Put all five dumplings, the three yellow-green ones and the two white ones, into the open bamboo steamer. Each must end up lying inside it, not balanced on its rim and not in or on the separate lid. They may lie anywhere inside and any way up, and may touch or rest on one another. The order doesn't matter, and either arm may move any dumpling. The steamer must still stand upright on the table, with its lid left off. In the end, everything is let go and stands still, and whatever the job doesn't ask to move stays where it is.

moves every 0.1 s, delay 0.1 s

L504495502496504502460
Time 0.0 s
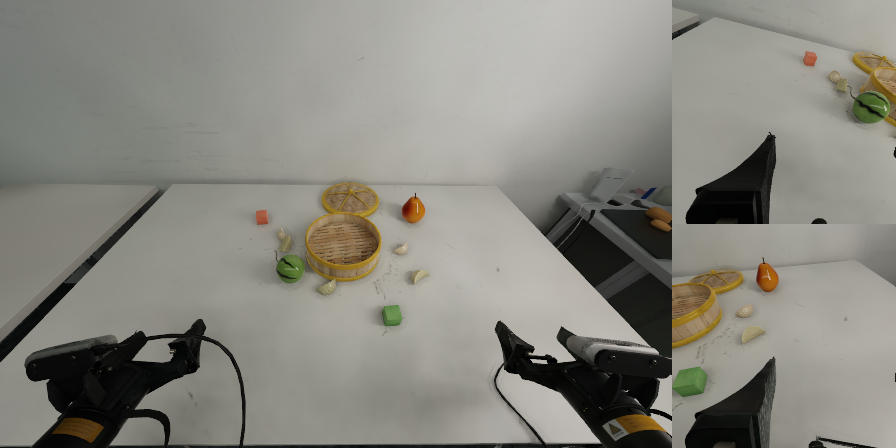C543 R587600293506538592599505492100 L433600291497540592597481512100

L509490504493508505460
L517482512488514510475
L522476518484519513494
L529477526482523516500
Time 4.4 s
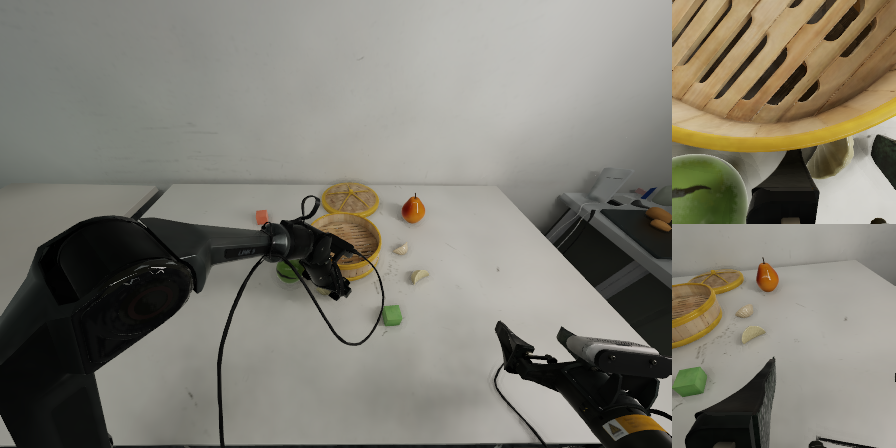C543 R586600293506538592599505492100 L499632331515597518578500438061

hold
hold
hold
L500500500500500500460
L500500500500500500460
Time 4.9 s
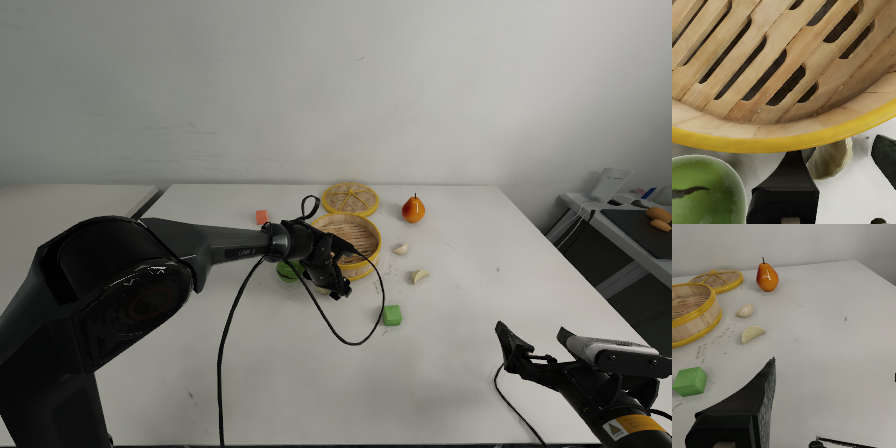C543 R586600293506538592599505492100 L499632331515597518578500438046

L500500500500500500460
L500500500500500500473
L500500500500500500481
L500500500500500500481
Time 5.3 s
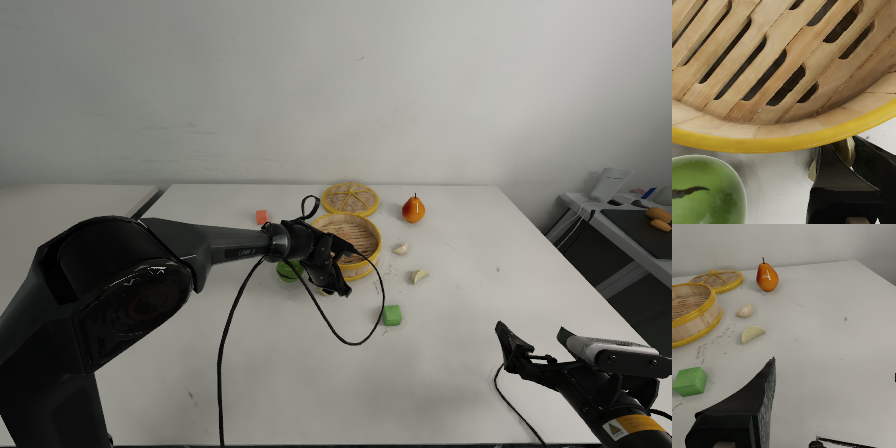C543 R586600293506538592599505492100 L499632331515597519578500438019

L499486497501500499481
L498472494
L498449494500498499490
L497433495499497500490
L500436512497493500490
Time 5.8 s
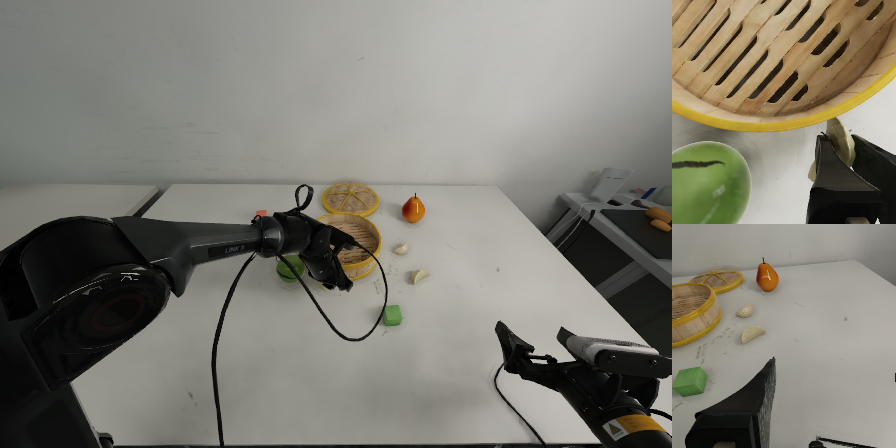C543 R586600293506538592599505492100 L500619331517597520580499439019

L501446526496489501490
L501470539495487503490
L500494545492485504490
L497521540492487505490
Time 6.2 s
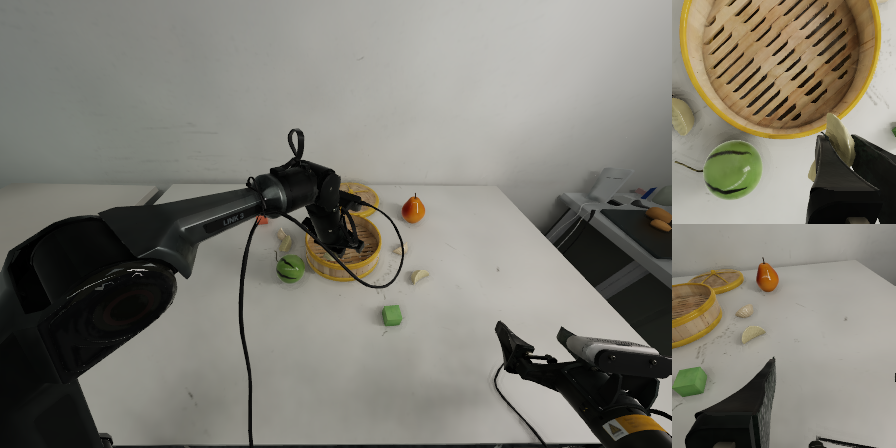C543 R586600293506538592599505492100 L504604343515597519586496450019

L496537533493489505490
L494542520495493504490
L493540512496496504490
L494529506498498503490
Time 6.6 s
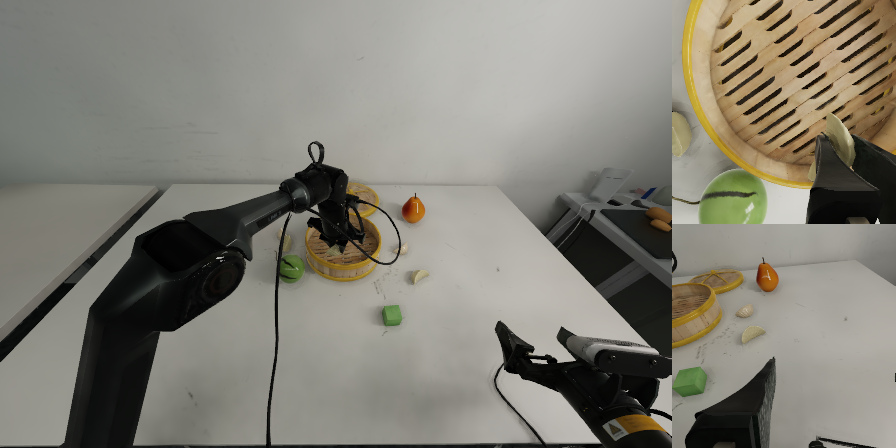C543 R586600293506538592599505492100 L504618350510599512591496458019

L495521505
L494512504
L493507503
L493504502
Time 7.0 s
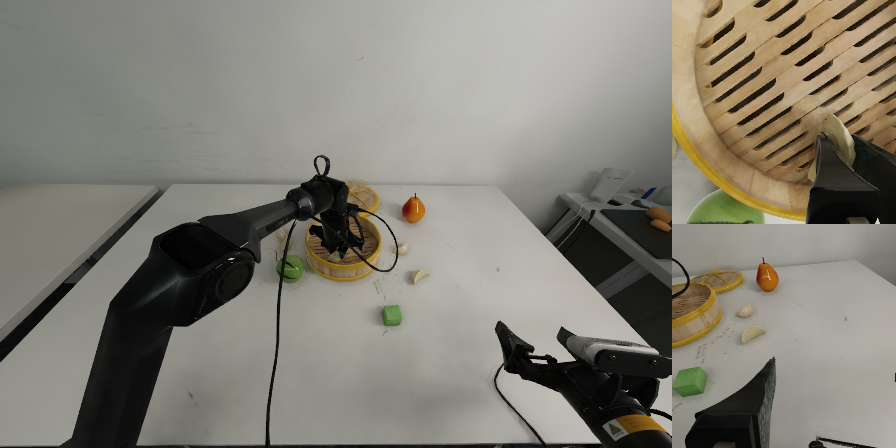C543 R586600293506538592599505492100 L505622351510599513591496459019

L493503502
L493503502
L494503501
L495502500
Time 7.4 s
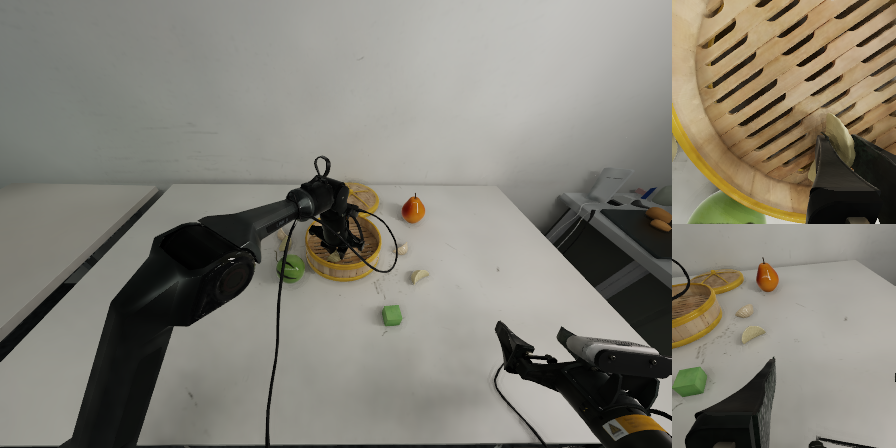C543 R586600293506538592599505492100 L504623351509599513591497459019

L497501500
hold
hold
hold
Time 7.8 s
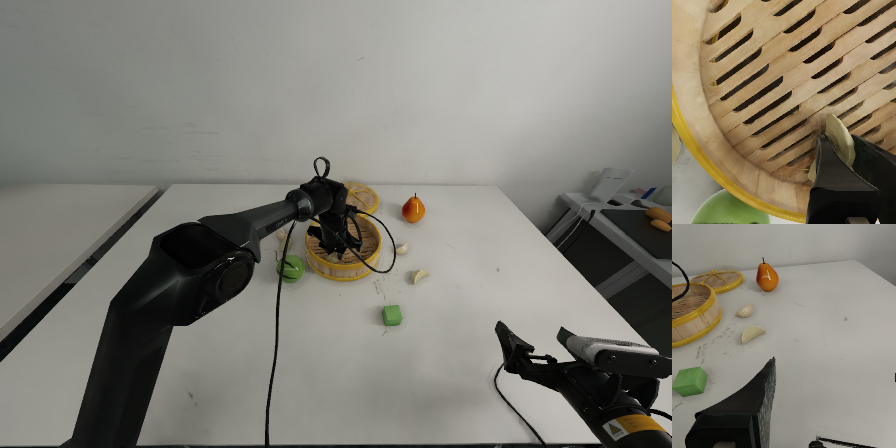C543 R586600293506538592599505492100 L503623351509599512591497459019

L500499500500500500521
L500499500500500500521
L500499500500500500516
hold
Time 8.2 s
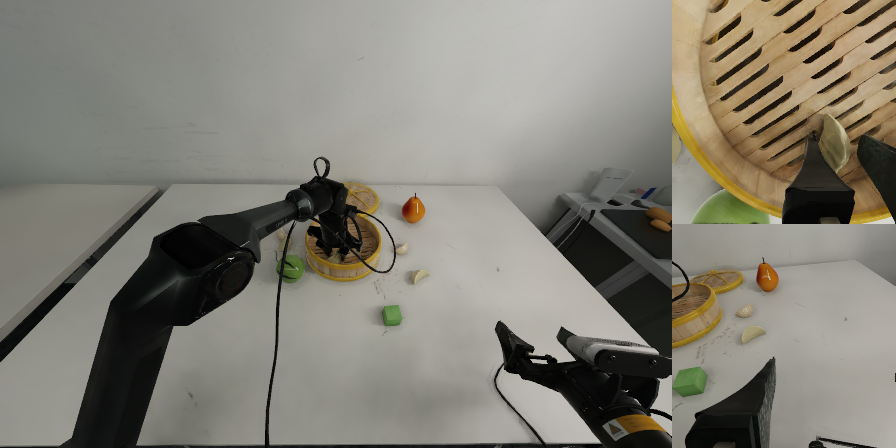C543 R586600293506538592599505492100 L503623351509599512591497459038

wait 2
L499485501501500499500
L497470501502500498500
L480457506503498498500
L465449510504496498500
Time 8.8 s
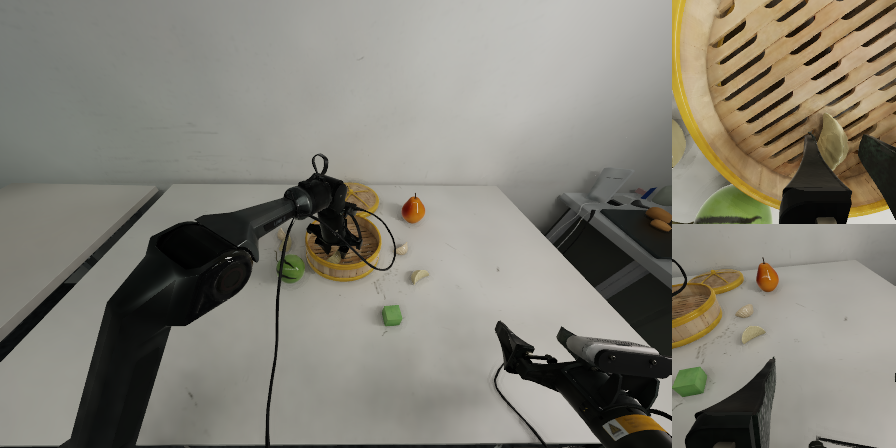C543 R586600293506538592599505492100 L502618352509599514592497460039

L443462515503493500500
L429479518501492502500
L423502517497491503500
L424517515494492504500
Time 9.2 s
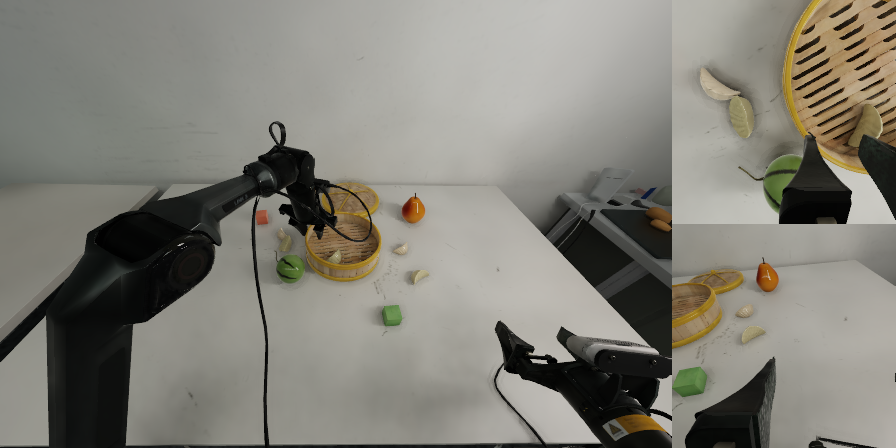C543 R586600293506538592599505492100 L477609360506598517596499471039

L441524510493494503500
L457528507493496502500
L479523501495499501500
L494514498496501500500
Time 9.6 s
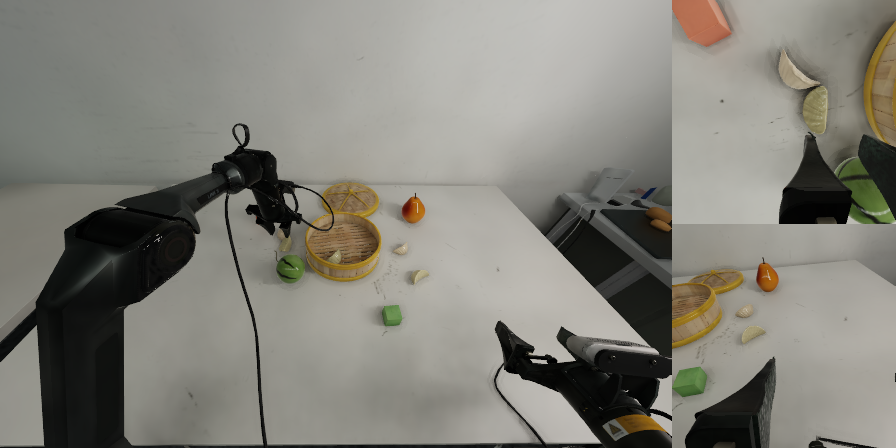C543 R586600293506538592599505492100 L461616363502599512597501477039

L502505498
L504502499
L504501499
L504501499
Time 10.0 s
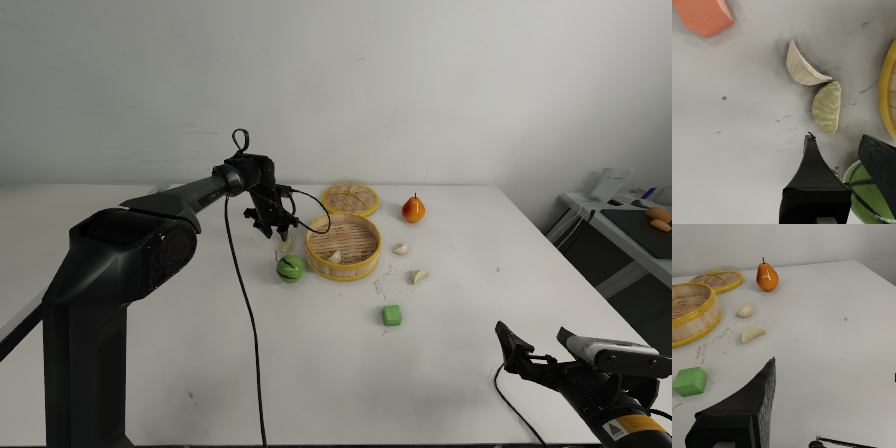C543 R586600293506538592599505492100 L461617362502599510597500477039

L503501499
L502501499
hold
hold
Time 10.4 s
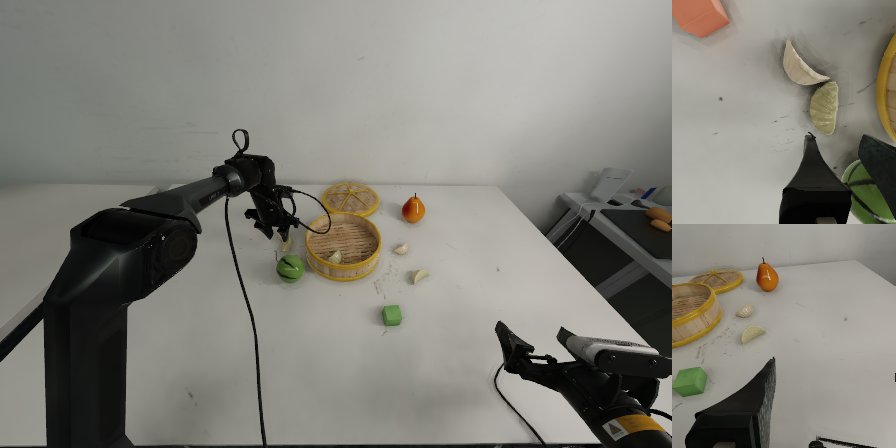C543 R586600293506538592599505492100 L462617362503599510597500476039

hold
L503511506499499501521
L505523512498498501521
L505533511497497501510
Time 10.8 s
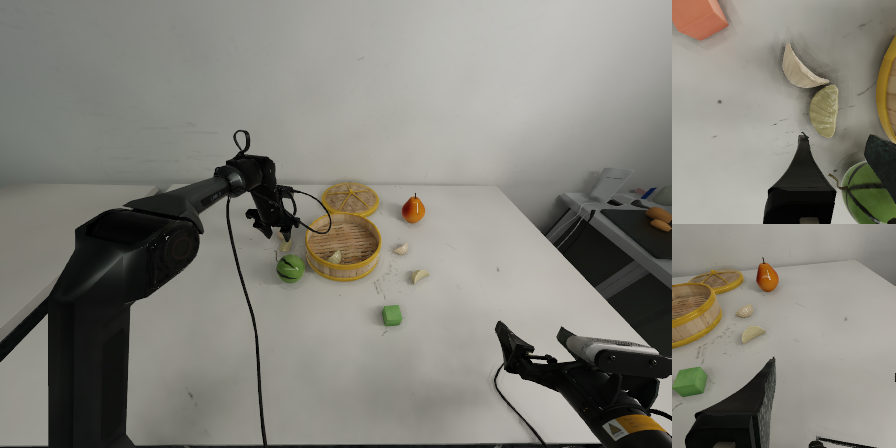C543 R586600293506538592599505492100 L463622365503600509597499476058

L503538508496497501500
L502530505497498501500
L502522505
L501510505
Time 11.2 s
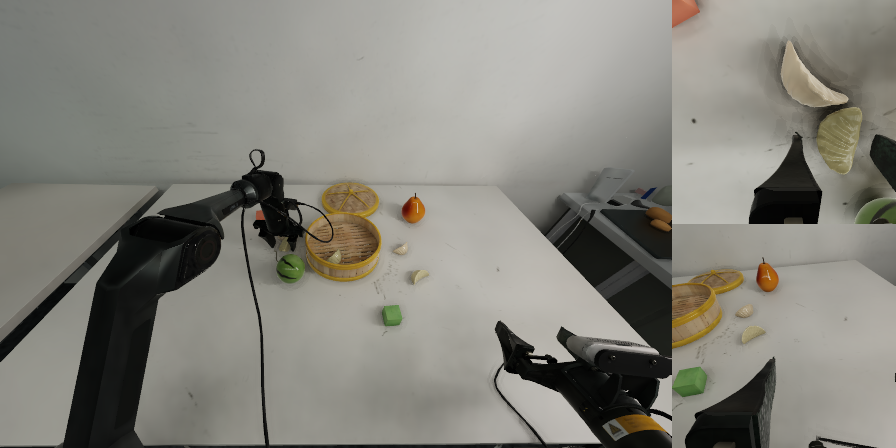C543 R586600293506538592599505492100 L463632365501600503597499478059

L501503505
L501499504
L501499503
L501499503
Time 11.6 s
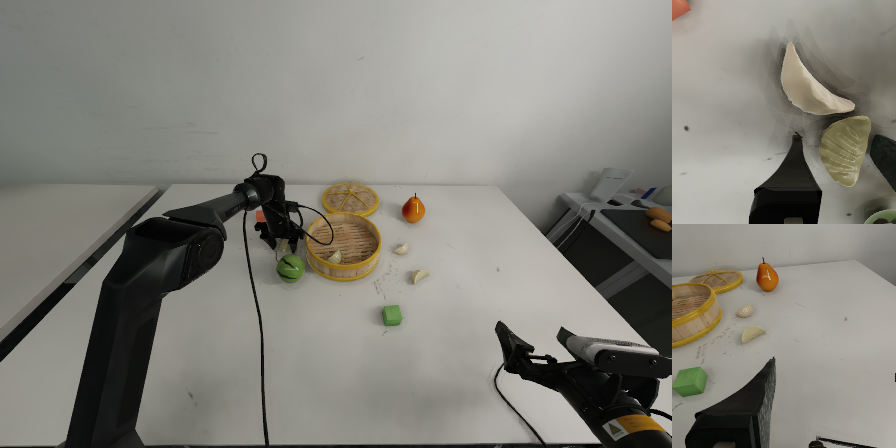C543 R586600293506538592599505492100 L463633365502600504598499478059

L501499503
L501499502
hold
hold
hold
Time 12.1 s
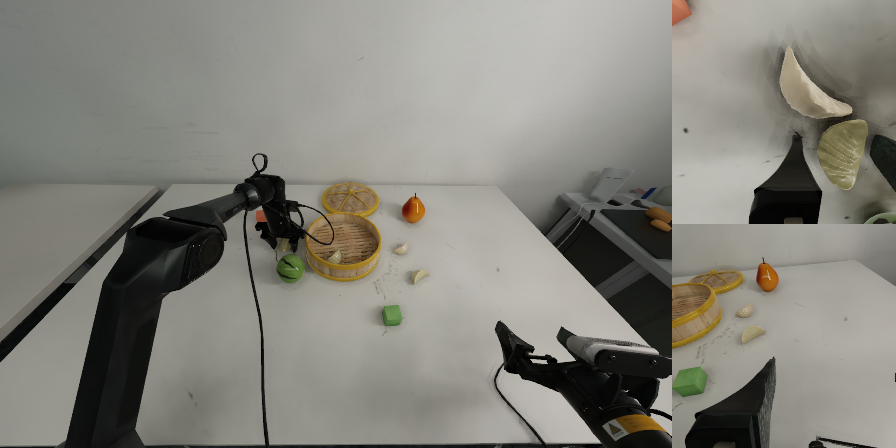C543 R586600293506538592599505492100 L464633366502600505598499479059

hold
hold
L499500500500500500460
L499500500500500500460
L499500500500500500460
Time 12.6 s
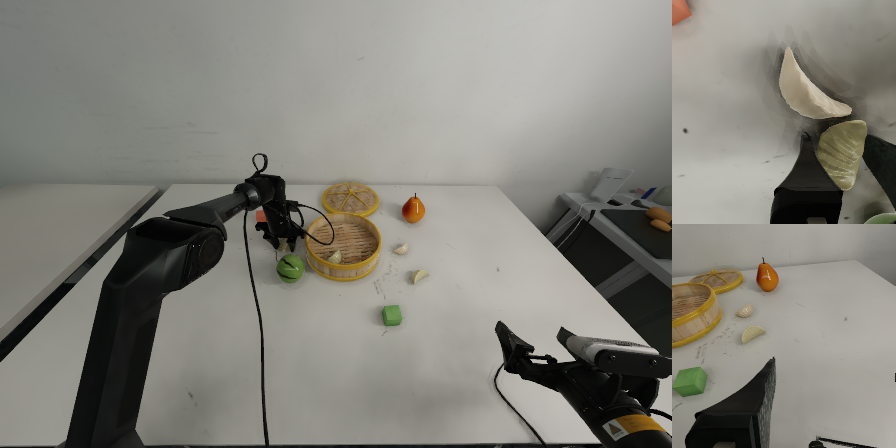C543 R586600293506538592599505492100 L464633366502600505598499479026

L499500500500500500474
L499500500500500500476
L499500500500500500476
L500487500502500500476
L501474500504500499490
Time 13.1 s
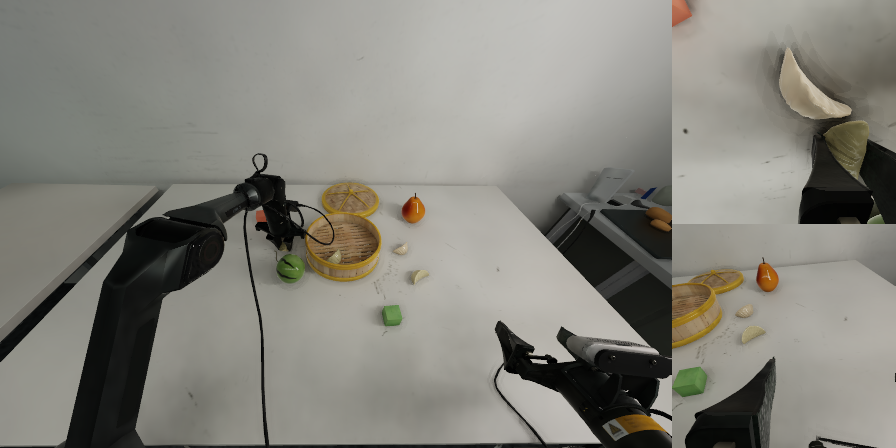C543 R586600293506538592599505492100 L464633366502600505598499479025

L510453499507498497490
L519437498510496496490
L538438493510493494490
L553446490509490492490
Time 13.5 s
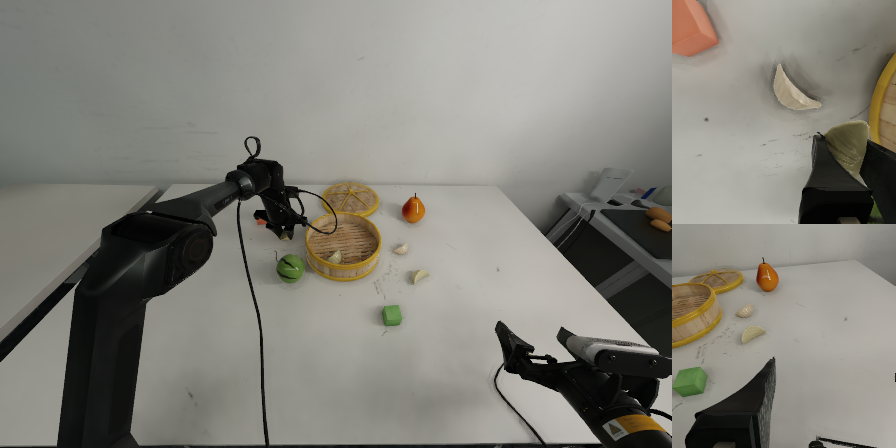C543 R586600293506538592599505492100 L469616367506598517598498482025

L563472487505488491490
L566492488502486491490
L555513491500488493490
L544527495498490495490
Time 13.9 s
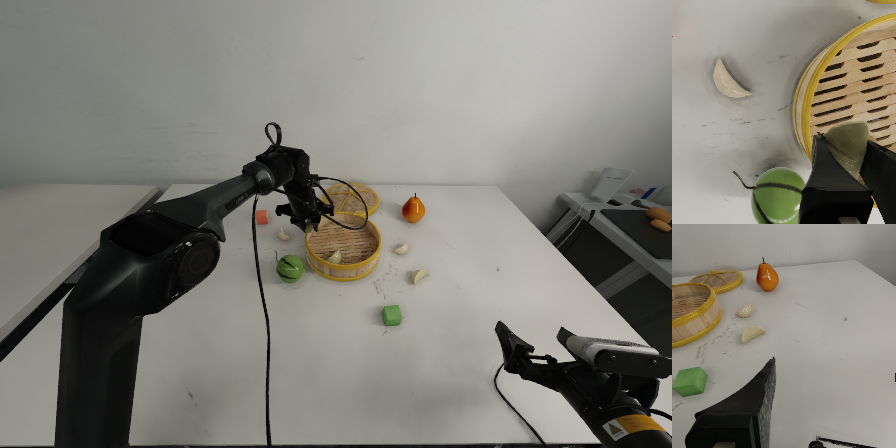C543 R586600293506538592599505492100 L492611362512597521599489496025

L528536498497493498490
L517537500496495500490
L509528501498497501490
L504520502499499501490
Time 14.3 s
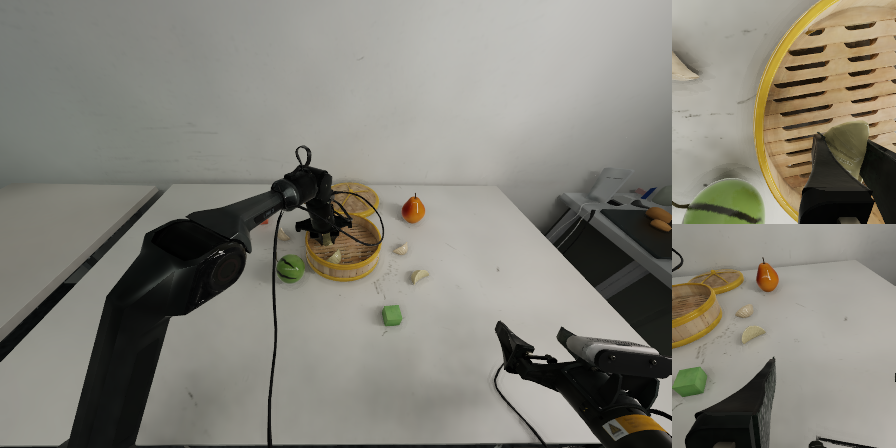C543 R586600293506538592599505492100 L497622361511598518599489502025

L502510502
L501505502
L501503501
L501503500
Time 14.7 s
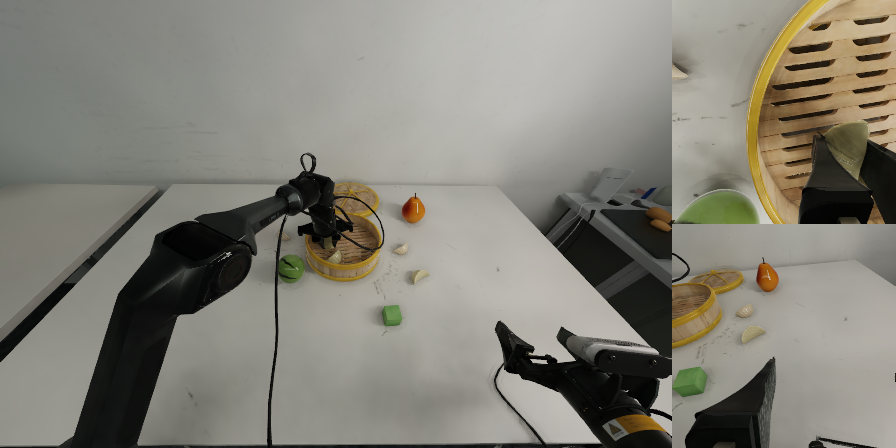C543 R586600293506538592599505492100 L497624361510598518599489502025

L501502501
L501502501
hold
hold
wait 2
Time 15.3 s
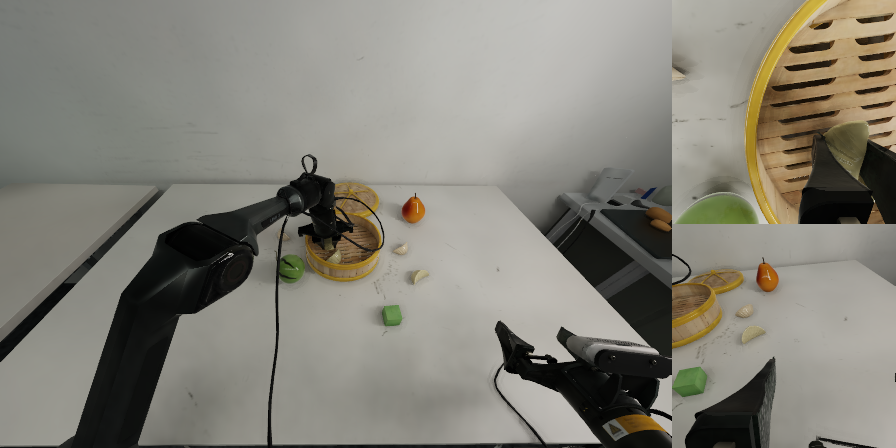C543 R586600293506538592599505492100 L498624362510598518599489502025

hold
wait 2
L499501499499500500516
L500500499499500500516
L499500499499500500512
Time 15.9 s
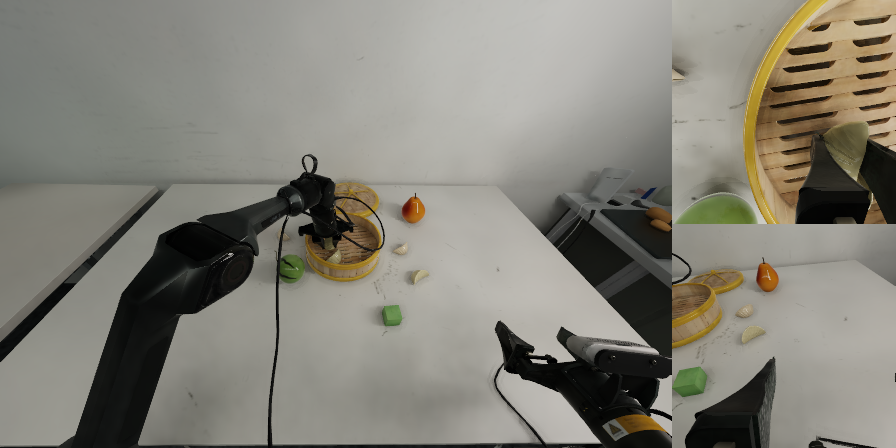C543 R586600293506538592599505492100 L498624362510598518599489502038

hold
hold
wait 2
L499489500501499500500
L498478501502499499500
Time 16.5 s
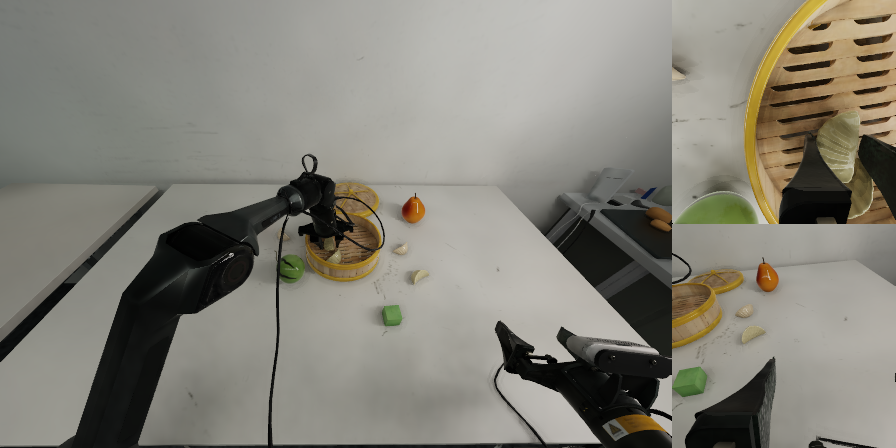C543 R586600293506538592599505492100 L498624362510598517599489502039

L492463503503496498500
L485449506504493497500
L469456512504485496500
L454470517502479496500
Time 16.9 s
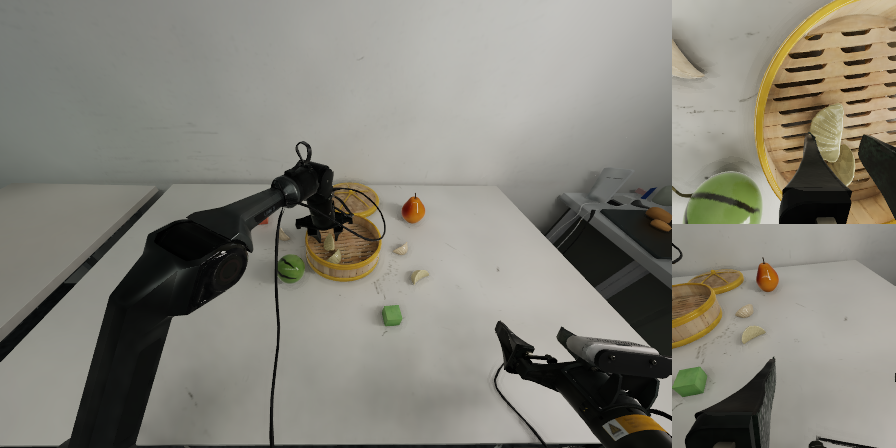C543 R586600293506538592599505492100 L495613363511597520599487508039

L442491520500474496500
L436507519497472497500
L438516518496472497500
L442519519496473497500
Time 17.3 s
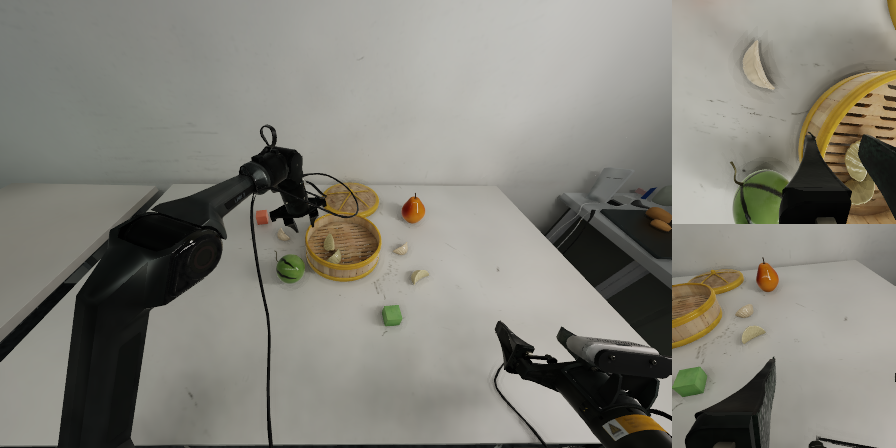C543 R586600293506538592599505492100 L472613370507598521590485541039

L454520516496478498500
L465520513497482499500
L480511507498489499500
L492504503499495499500
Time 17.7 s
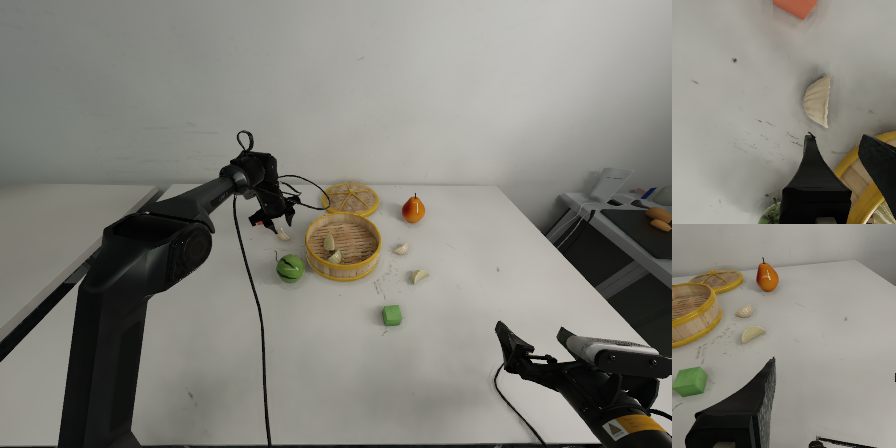C543 R586600293506538592599505492100 L461619373504598518581486557039

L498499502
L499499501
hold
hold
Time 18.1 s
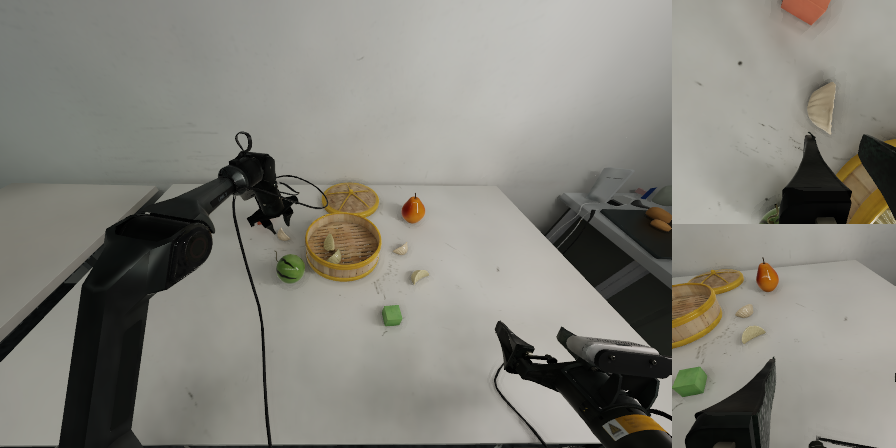C543 R586600293506538592599505492100 L460618374504598518581486558039

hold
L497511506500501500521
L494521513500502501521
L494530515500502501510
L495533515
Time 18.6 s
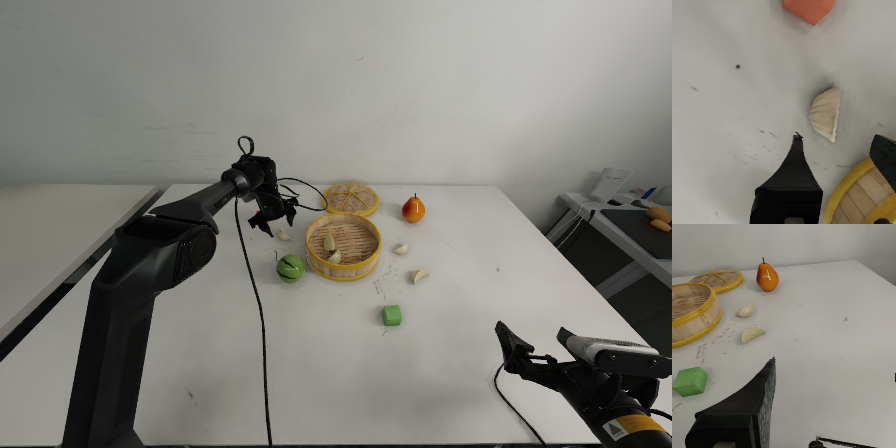C543 R586600293506538592599505492100 L459626376503599516581488558059

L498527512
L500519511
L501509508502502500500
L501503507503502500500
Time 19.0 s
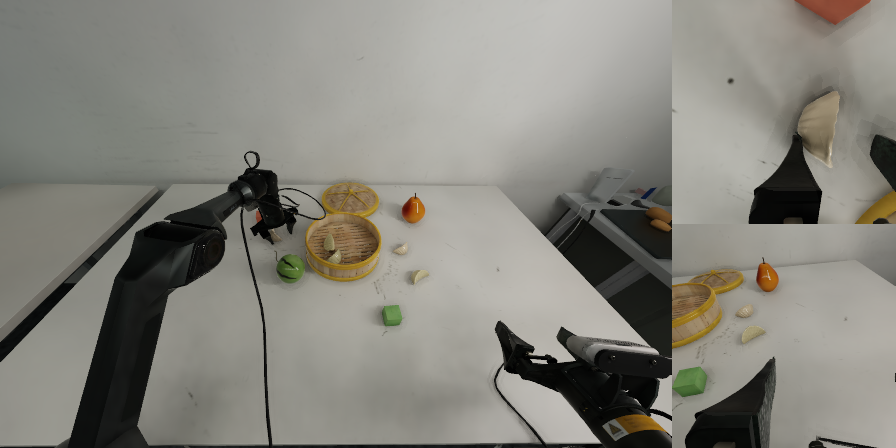C543 R586600293506538592599505492100 L458632378503599515581489558059

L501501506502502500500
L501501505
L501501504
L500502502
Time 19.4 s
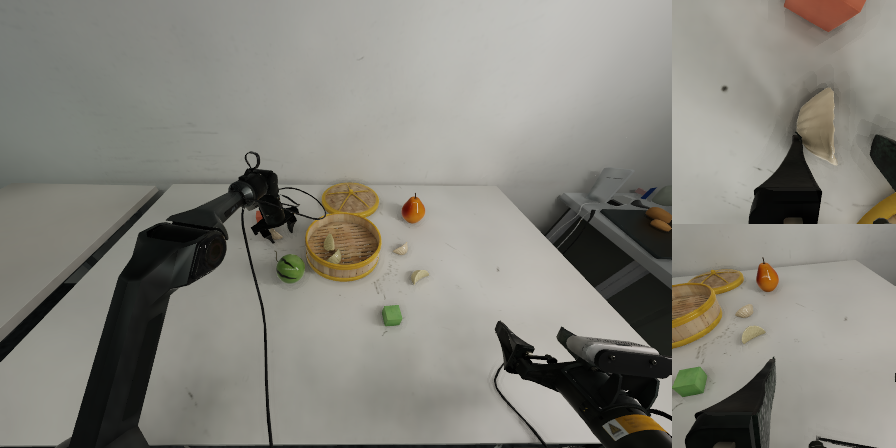C543 R586600293506538592599505492100 L458632379503599516581488557059

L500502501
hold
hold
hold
